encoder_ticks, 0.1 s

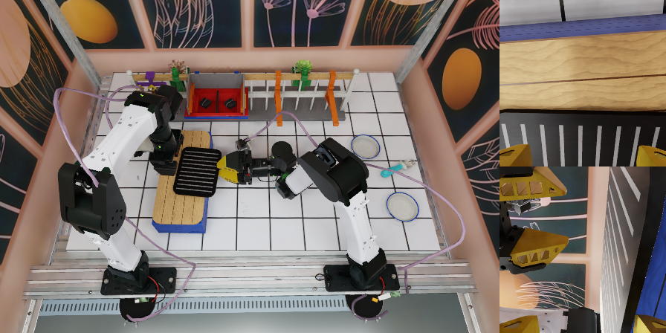R joints 35 127 51 79 -57 90, 291 79 105, -5 100 2, 3 2 -100, 48. L joints -16 99 87 -78 0 -100, 301 217 141, 0 0 -100, 99 -11 0, 49. Camera -164 1 945, 48 0 -88, -1 -100 0
2451,3496,2630,2949,1401,3075,48,1862,3173,3035,1163,2052,913,49

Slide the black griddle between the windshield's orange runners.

2462,3528,2653,2940,1424,3080,48,1862,3173,3035,1163,2052,913,50
